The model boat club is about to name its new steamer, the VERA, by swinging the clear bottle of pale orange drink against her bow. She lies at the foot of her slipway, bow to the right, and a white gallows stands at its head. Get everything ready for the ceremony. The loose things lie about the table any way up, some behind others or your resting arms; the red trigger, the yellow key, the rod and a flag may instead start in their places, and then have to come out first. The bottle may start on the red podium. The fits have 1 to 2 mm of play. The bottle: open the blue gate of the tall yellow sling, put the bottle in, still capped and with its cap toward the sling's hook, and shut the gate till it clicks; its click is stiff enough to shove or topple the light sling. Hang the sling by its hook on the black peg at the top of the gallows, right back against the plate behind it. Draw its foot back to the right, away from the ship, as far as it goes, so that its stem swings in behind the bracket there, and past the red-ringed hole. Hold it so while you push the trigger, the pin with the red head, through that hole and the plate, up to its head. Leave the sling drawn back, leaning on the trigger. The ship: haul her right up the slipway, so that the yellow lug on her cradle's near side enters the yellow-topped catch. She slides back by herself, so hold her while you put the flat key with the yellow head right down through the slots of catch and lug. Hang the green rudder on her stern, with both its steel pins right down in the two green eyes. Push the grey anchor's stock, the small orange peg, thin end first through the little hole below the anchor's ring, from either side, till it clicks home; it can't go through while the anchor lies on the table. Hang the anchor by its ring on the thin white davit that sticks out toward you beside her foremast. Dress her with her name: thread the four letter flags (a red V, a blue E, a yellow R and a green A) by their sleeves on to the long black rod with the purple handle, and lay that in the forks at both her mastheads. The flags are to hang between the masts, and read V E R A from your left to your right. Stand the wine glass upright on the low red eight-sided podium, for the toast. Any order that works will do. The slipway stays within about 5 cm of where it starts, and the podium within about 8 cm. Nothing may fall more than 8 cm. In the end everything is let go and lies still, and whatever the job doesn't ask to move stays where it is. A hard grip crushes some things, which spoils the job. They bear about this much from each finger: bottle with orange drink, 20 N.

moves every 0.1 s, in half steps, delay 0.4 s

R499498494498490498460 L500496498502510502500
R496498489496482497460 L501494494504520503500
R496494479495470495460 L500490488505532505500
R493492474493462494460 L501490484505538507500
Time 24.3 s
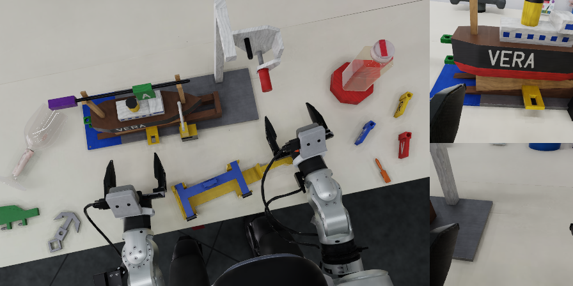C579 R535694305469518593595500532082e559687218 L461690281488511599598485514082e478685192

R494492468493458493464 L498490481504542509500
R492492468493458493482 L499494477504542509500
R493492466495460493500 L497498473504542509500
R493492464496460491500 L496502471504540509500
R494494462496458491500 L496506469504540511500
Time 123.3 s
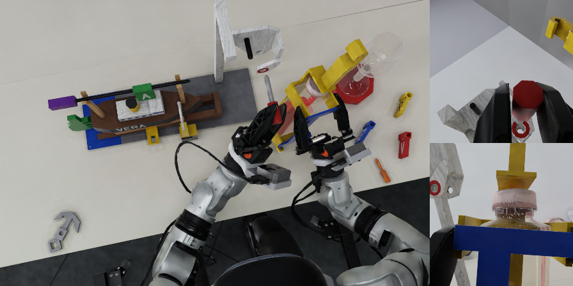C579 R544670302476454586589526538074e581674238 L526651295547431556574565517016e480684230

L498508498
L498506498
hold
hold
hold
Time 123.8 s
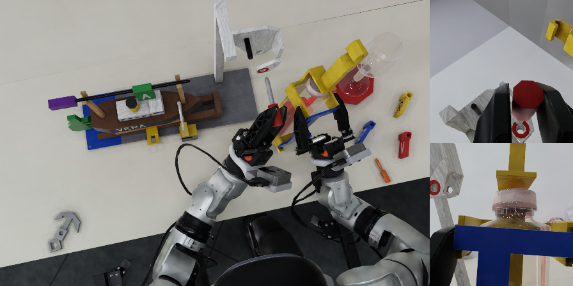C579 R544670302476454586589526538074e581674238 L526651294547431556574565517016e480685229

hold
R493502503500504500490 L471498492498500498490
R485504505502508500490 L442498484497498495490
R478506506505510497490 L420492480498496491490
R487502505505508495490 L446488485500498492490
R479504502506508491490 L446492487501498494490
R467504499508510491490 L435500487
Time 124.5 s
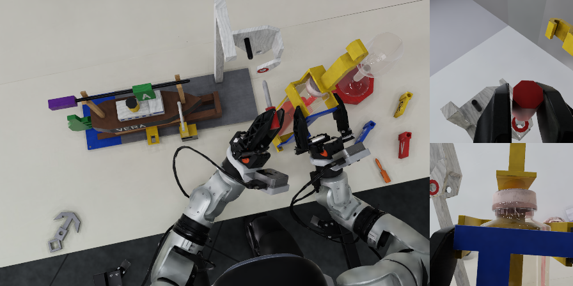C579 R543670302478455586589527537074e580675237 L523652293547432557574565517016e479685227

R454506497508512489490 L418506483498496498490
R470502498506508491490 L443498488
R466500495507506487490 L443492488502500498490
R461500492507508485490 L433488486504504501490
R449500490510508484490 L420490483504504503490
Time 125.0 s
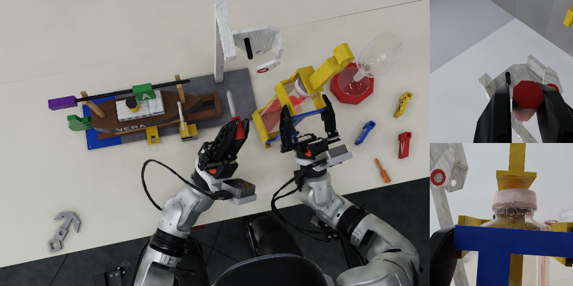C579 R538671303483452586592524531074e574679237 L509653289545432558575564517016e470686221

R465500493507506487490 L441490488
R460498494508506483490 L466494497
R455496493508508481490 L483496503
R447494491510506482490 L487500505
R465494493507504487490 L487500503
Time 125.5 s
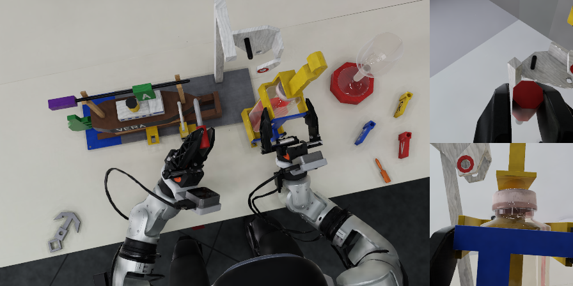C579 R530672301485449585595515526074e568683237 L496652285547432556574565517016e461684217

R472492496506504489490 L489500504
R473492501506504491490 L489500504
R471486500507502493490 L491500504
R473490501506502493490 L495502503
R479494502504502493490
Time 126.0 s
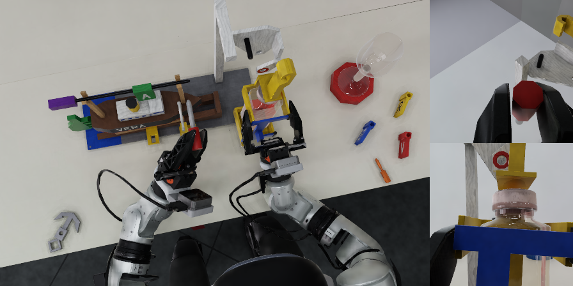C579 R522671300483447583597504522074e564685237 L494651284547431555575564516016e460683217

R479494502504502493490
R478492499505502495490
R480494500
R486496499
R490496498
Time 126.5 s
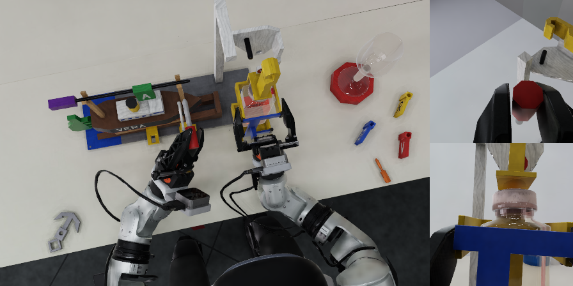C579 R518670301482445582598496519074e561685238 L493651285546431556575564517016e459683216

R493496496
R493496496
R491494496
R491494496
R493496496
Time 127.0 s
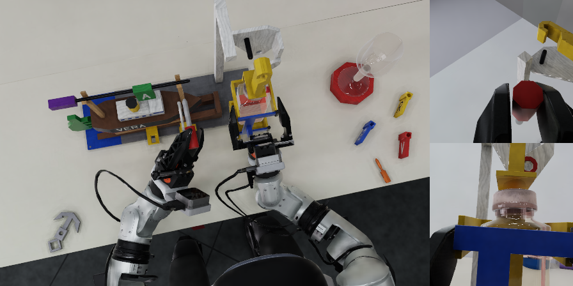C579 R516669301482445581598493517074e560685239 L493651285546431556575564517016e459683216

R495496497
hold
hold
hold
hold
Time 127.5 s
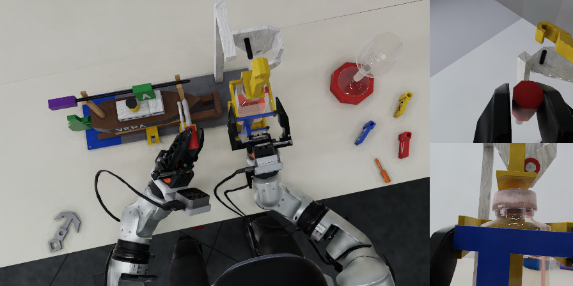C579 R516669301482444581598493518074e559685239 L493651285546431556575564517016e459683216

hold
R498500500
R496500497
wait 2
R499502506
R500502510
R498502518
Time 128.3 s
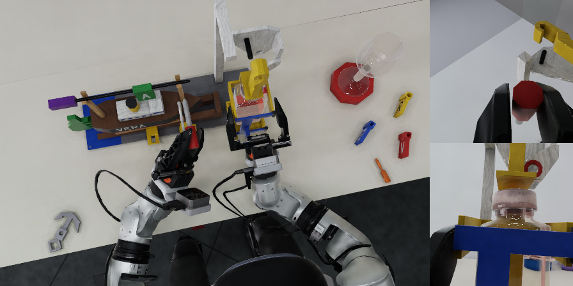C579 R515669300482444581598494518074e559685239 L493651285546431556575564517016e459683216

R499504524
R500504529
R500506529
R502506529
R502506529
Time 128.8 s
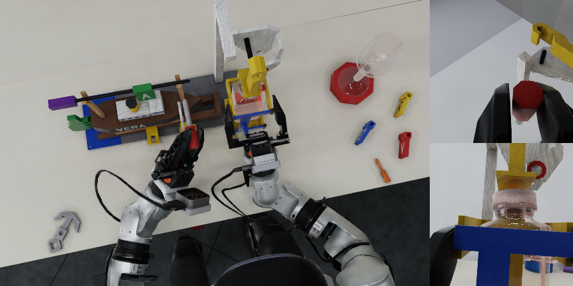C579 R514668302481443580598494518074e558685241 L493651285546431556575564517016e459683216

R502504529
R502504529
R499506522
R497508516
R498510512
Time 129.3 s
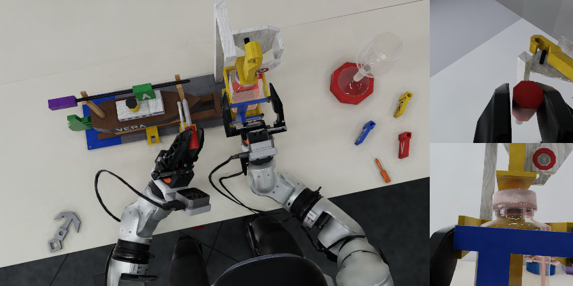C579 R513668307481444580598493519074e555684245 L493651285546431556575564517016e459683216

R498512508
R503516507
R503518505
R503516505
R503510505
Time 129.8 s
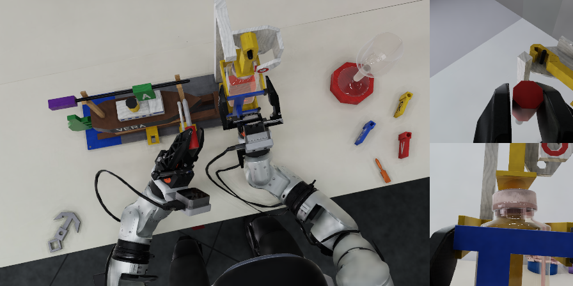C579 R512670311481444581598494518074e552683247 L493651285546431556575564517016e459683216

R504504503
R504502503
R504502503
R504502503
R504502503
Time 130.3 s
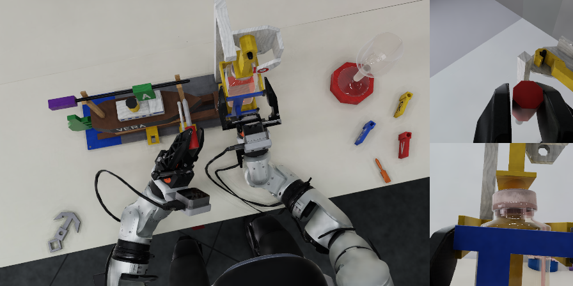C579 R511672311481444581598494518074e550682248 L493651285546431556575564517016e459683216

R504500503
hold
R504500503498500498490
R505500503499500494490
R511498504500500490490
R517498506503500484490
R520498504504500482490
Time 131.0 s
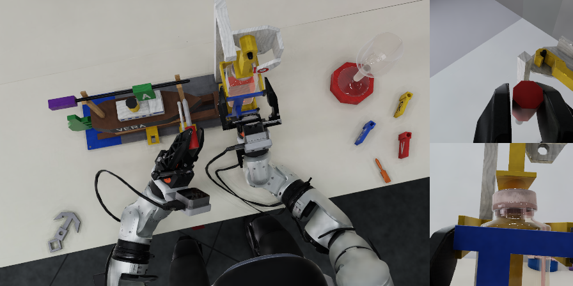C579 R512672311481444581598494518074e550682248 L493651285546431556575564517016e459683216

R518498504504500482490
R518496502502500482490
R518496502502500482490
R518494502502500482490
R518494502504500482490
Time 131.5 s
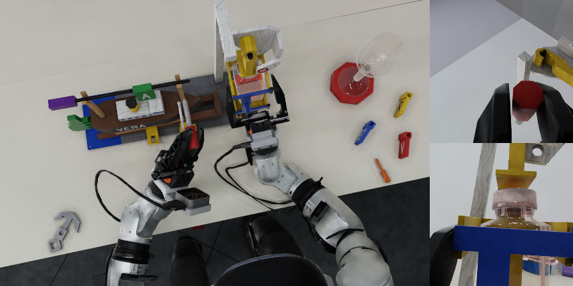C579 R515672312476445580597484518074e555682248 L493651285546431556575564517016e459683216

R522492502504500480490
R522492502504498478490
R522490502504498478490
R522490502504498478490
R522490502504500478490
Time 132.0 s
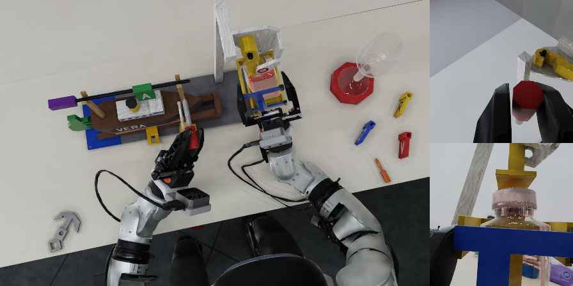C579 R519671313469447579594470517074e563680248 L493651285546431556575564517016e459683216

R522488502504500478490
R518488502504500482490 L529498508498500510490
R516490501503500484490 L558498516494500517490
R516490501503500486490 L580496519495500524490
R512494500502500490490 L557498512496500518490
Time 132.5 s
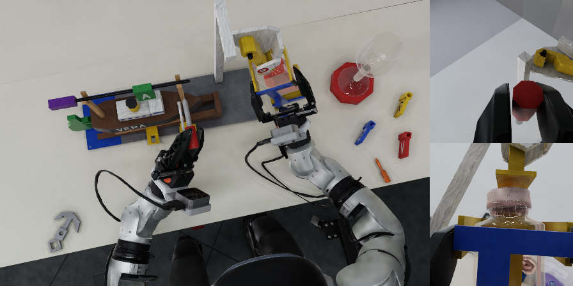C579 R525670314460450577587454516074e570677247 L493651285546431556575564517016e460683217

R510494500502500490490 L559500512496502518490
R512492502502500488490 L569502514494504519490
R516490503503500484490 L578500516494504521490
R512492502500500488490 L557500512495502515490
R510494500500500490490 L549502510497502514490
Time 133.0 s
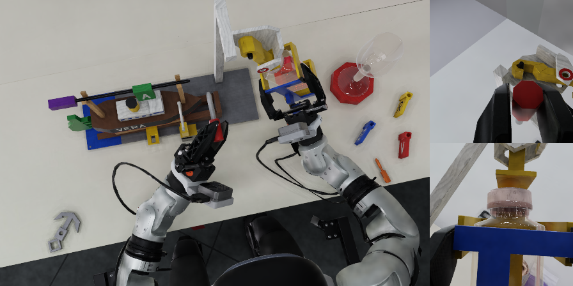C579 R527668314455453576582445515074e575674247 L504651288553439559567573515016e463684219

R510494500502500492490 L545502509497502514490
R510494502502500492490 L543502509498502512490
R510496502502500492490 L535506509498502512490
R508496500502500492490 L531504506498502510490
R508496500 L527502506498502508490
